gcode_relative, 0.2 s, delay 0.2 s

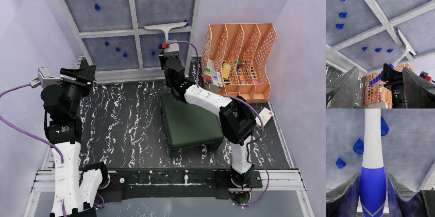R 514 4 273, 100 8 5, 8 -100 4, 28. L 307 290 392, 100 -3 0, -2 -48 88, 50. Camera -161 32 936, 50 0 -87, -1 -100 0

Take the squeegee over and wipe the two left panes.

T1 G91 G1 X-21.6 Y23.1 Z35.9 A12.1 B-0.9 C2.4 S0.0
T2 G91 G1 X-6.4 Y-18.8 Z15.0 A11.4 B-3.0 C-7.3 S49.9
